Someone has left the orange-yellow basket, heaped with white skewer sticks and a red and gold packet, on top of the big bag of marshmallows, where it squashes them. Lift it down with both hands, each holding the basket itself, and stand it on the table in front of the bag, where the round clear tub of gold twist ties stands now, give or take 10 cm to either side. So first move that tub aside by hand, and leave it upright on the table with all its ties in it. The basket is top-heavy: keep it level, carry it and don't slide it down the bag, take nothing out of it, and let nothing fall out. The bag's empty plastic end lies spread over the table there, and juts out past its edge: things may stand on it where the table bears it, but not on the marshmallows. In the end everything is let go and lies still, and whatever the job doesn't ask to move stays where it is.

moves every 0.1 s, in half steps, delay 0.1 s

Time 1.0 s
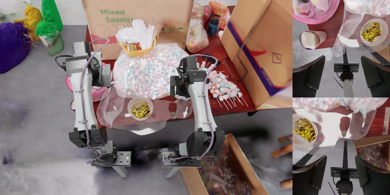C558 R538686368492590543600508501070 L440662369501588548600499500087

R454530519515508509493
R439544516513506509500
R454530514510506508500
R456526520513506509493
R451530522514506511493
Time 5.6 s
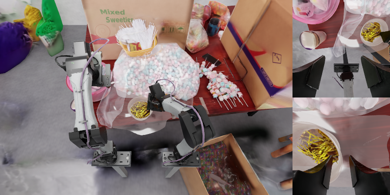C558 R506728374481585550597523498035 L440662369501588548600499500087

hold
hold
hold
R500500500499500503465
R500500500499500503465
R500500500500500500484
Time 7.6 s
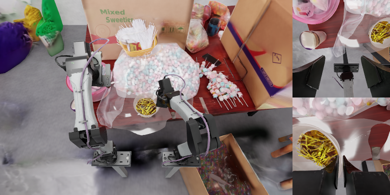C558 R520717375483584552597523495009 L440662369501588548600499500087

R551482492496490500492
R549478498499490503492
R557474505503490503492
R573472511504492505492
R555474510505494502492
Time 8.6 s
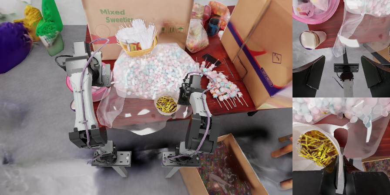C558 R551716377484585550597522493009 L440662369501588548600499500087

R552484507500490504492
R569484508501492506492
R553486505500494504492
R548486505500492504492
R551486506500492504492
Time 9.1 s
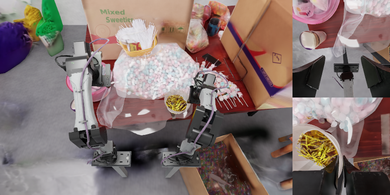C558 R563716379484585550598521495009 L440662369501588548600499500087

R565486508501492506492
R552488503500496504492
R549488502499494507492
R551488501499492507492
R565488508500492509492
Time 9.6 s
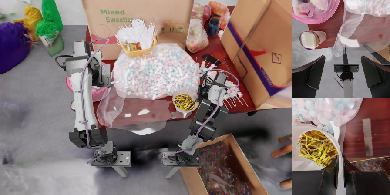C558 R577716381483585550598521497009 L440662369501588548600499500087

R548488500499496507492
R544490500497494508492
R547488501498494510492
R562490507498494510492
R548492498498496510492
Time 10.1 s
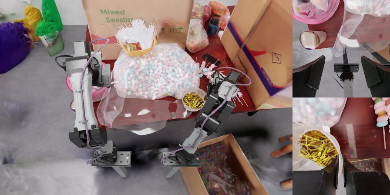C558 R593716384484585551598520497009 L440662369501588548600499500087

R540506497498496510492
R533516500496494511492
R538522507497496512492
R533520505499496512492
R516520502498498510492
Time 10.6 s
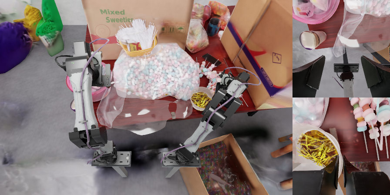C558 R605721386484585550598520498009 L440662369501588548600499500087

R501518502498498510492
R492518506500498509492
R494518505500498509492
R493516508501498508492
R495516509501498508492
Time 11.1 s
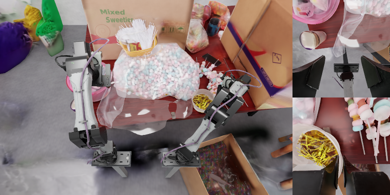C558 R607725386482586548598522497009 L440662369501588548600499500087

R496516511503498507492
R495516509503500507492
R493512510503500507492
R490510507503500507492
R488510503501500508492
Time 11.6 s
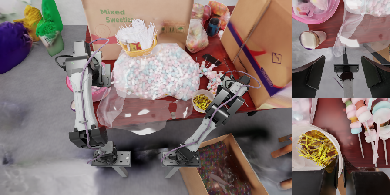C558 R608727387483585549598521498009 L440662369501588548600499500087

R487510501500500509492
R484510498500500509523
R484510498498500510523
R484508498500500509519
R485508496498500510500
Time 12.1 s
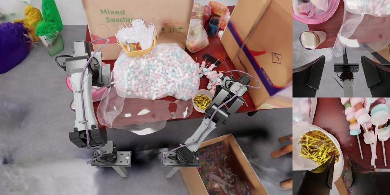C558 R608727388483585550598521498031 L440662369501588548600499500087

R487510495497500508500
R489510494497500508500
R490508493496500506500
R492504493
R495502494
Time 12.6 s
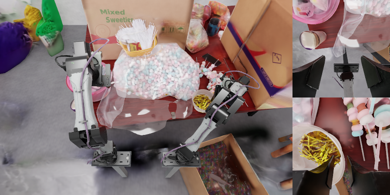C558 R607728388480584550597523499031 L440662369501588548600499500087

R498500495
R498500495
R496500495
hold
hold
hold
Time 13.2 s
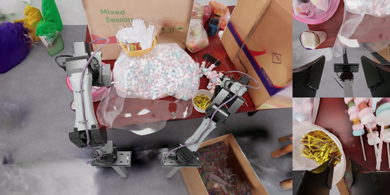C558 R606729388479584549597524499031 L440662369501588548600499500087

hold
hold
R505474502 L503500512504498498500
R511448504 L507498521506496499500
R501422517504502498500 L511498534510492498493
R488408532510504498500 L514498546514490496493
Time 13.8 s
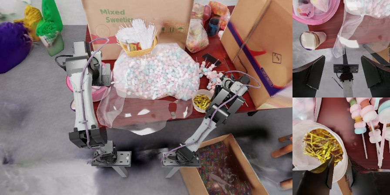C558 R607724388479585549597525498031 L441661370502587550600498500085

R474412529511504500500 L513500549514490498500
R451414537515506500500 L509500555514488498494
R435406551521506497500 L511500559514488498494
R427402557526508495500 L511498563516486497500
R446420546524506494500 L506498548514488498500
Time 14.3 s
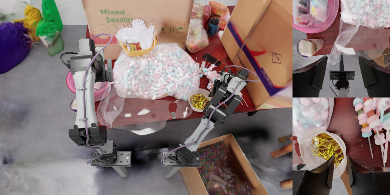C558 R597717392477583550596529495031 L444661379502582557600495504076

R455430551526510495500 L506498548515488500494
R456434557528512494500 L508498551515486500494
R445430562530512493500 L511496559517486499500
R460428557531508491500 L507498550514488498500
R465420559532510488500 L505498550514488498494
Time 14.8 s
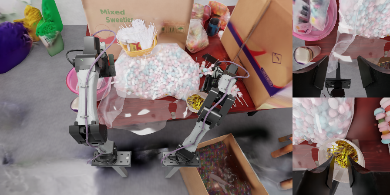C558 R583712398476579556594533494031 L447660386500578563599493509070

R464420562533512490500 L506498552517486499494
R454420564533514490500 L512496560519486498500
R464426556530512489500 L507498550515488500500
R466422557532514488500 L506496552515488500494
R470418560534516487500 L507496554517486499494
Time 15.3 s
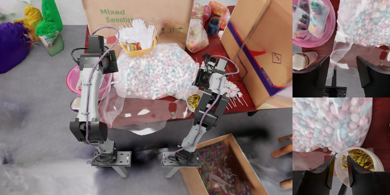C558 R572706405477575562593535493031 L449660393497573569599491514063

R459412565536518488500 L510494561519486498500
R468418556534514487500 L508496551514488498500
R471412557534514489500 L507496554517488499494
R472408559534516489500 L508494556519486498494
R459402565537518490500 L512490560521486497500
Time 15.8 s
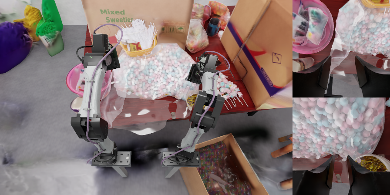C558 R562701412480571568593536490031 L451660401495567574598488518054

R466406557536514488500 L508492551517488499500
R470396560540516491500 L506494552517486499493
R473388562542518490500 L508490556519486498493
R463380569544520491500 L510490561521486497500
R469384562542516492500 L508494551517488499500
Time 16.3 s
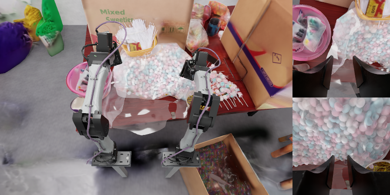C558 R551698417483568572592536488031 L454660409492561578597485522047

R470370566545516493500 L506492552519486498494
R472362570547520492500 L509490555521486497494
R484370562545518493500 L505492546516488497500
R471372561546516495500 L507494550516488497500
R488388551540516495500 L502494539513490499500
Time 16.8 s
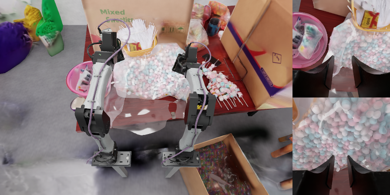C558 R541691423485562577592537488031 L456659416489556582595482525042

R478378558541516495500 L508490547517488499494
R464370567546516495500 L511486554521488497494
R451368572547518497500 L515482561523486498500
R467390563540516497500 L510482551521488497500
R470398564539518500500 L508478551521486497494
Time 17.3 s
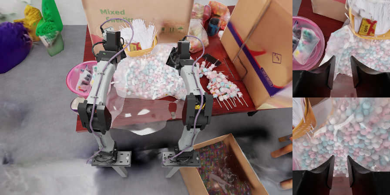C558 R531679429488553584592538489031 L458661423486552584594480528037

R473402562538520501500 L506472552523486496494
R466396566539520500500 L509470553524486496500
R464394560539518500500 L510470551524488496500
R473396556538518501500 L506466543523488496500
R485402550536518501500 L504464538521490497500
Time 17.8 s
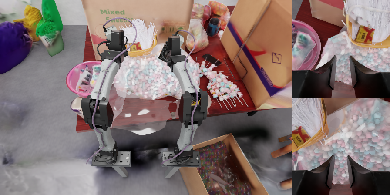C558 R522674435492548588592538487031 L460662430482547587592477531031

R492410545534516502500 L504464533521490497500
R493416538532514503500 L504468529519492498500
R492418536531514501500 L503470527517492499500
R490416537531512501500 L503474525514494498500
R490416535531512501500 L503476525514494498500
